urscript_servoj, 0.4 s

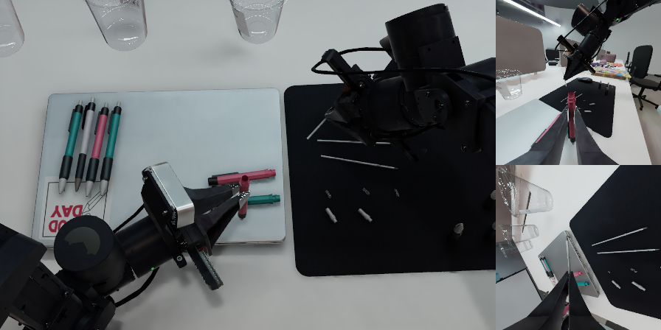R joints 19 105 83 -33 -20 60, 424 -90 111, 36 50 -79, -46 -64 -62, 2. L joints -28 113 26 90 32 -3, 323 29 108, 50 -87 3, -87 -50 7, 9. Camera -3 4 849, 44 1 -90, -1 -100 -2
servoj([0.3246, 1.8279, 1.4410, -0.5736, -0.3521, 1.0547]) # right
rq_move(249) # right
servoj([-0.4928, 1.9651, 0.4540, 1.5630, 0.5653, -0.0449]) # left
rq_move(228) # left

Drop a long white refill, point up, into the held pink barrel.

servoj([0.3540, 1.5849, 1.1103, -0.0492, -0.5358, 0.3913]) # right
rq_move(255) # right
rq_move(255) # left
